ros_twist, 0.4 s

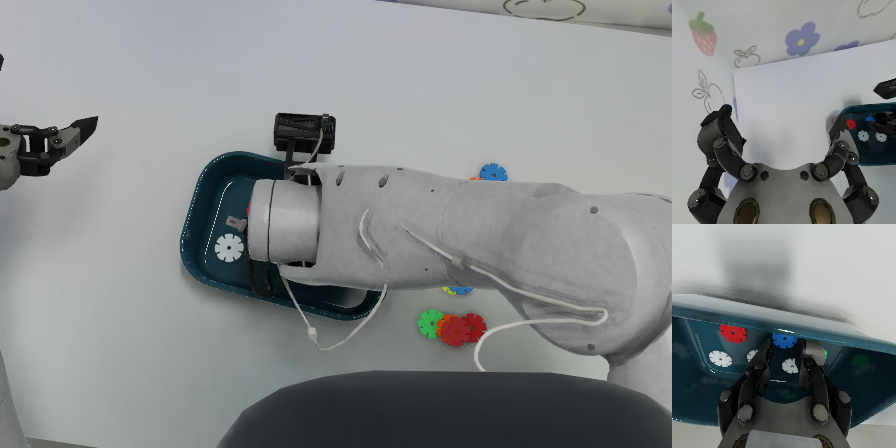R 384 65 16, 20 0 -98, 0 -100 0, 30. L 458 347 219, 79 -21 -57, -27 -96 -2, 121. Camera 187 30 1020, 19 1 -98, 5 -100 0

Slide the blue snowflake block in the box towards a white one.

right_twist: {linear: {x: -0.007, y: -0.002, z: 0.015}, angular: {x: 0.01, y: 0.00, z: 0.00}}
right_gripper: {position: 0.021}
left_twist: {linear: {x: 0.000, y: 0.000, z: 0.000}, angular: {x: 0.00, y: 0.00, z: 0.00}}
left_gripper: {position: 0.121}
